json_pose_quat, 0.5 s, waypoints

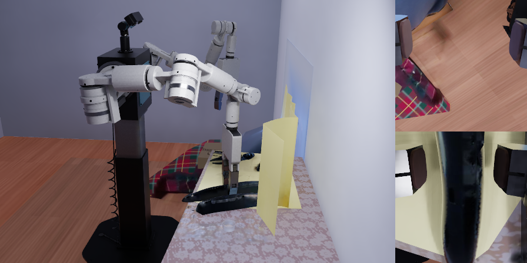R 497 -227 36, -1 1 -100, 28 -96 -1, 74. L 443 432 218, -8 -4 -100, -64 -77 8, 102. Camera 523 -1774 866, -10 93 -34, 99 11 0
{"right": {"position": [0.497, -0.227, 0.036], "rotation": [0.004, -0.990, -0.141, 0.004], "gripper": 0.074}, "left": {"position": [0.443, 0.432, 0.218], "rotation": [0.031, 0.940, -0.340, -0.030], "gripper": 0.102}}

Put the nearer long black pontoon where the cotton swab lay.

{"right": {"position": [0.496, -0.225, 0.029], "rotation": [0.004, -0.990, -0.140, 0.003], "gripper": 0.071}, "left": {"rotation": [0.031, 0.939, -0.340, -0.030]}}
